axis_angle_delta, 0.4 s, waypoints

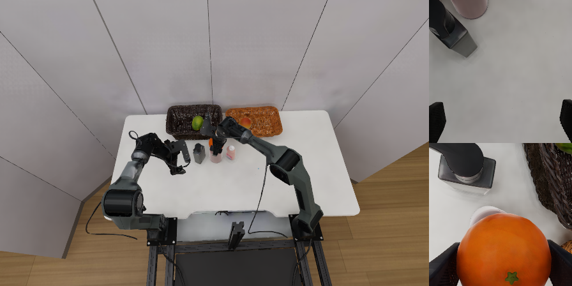R 357 48 157, 23 20 -95, 95 -28 16, 70. L 254 210 177, 7 -37 -93, -95 -30 5, 99. Camera -174 42 1078, 50 1 -87, -2 -100 -3

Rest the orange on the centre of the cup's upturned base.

right position: 0.1 1.0 0.0; rotation: 0.47 -0.10 0.88 2.7; gripper: 2.9
left position: -0.4 0.0 0.1; rotation: -0.31 0.95 -0.10 0.7; gripper: 9.9
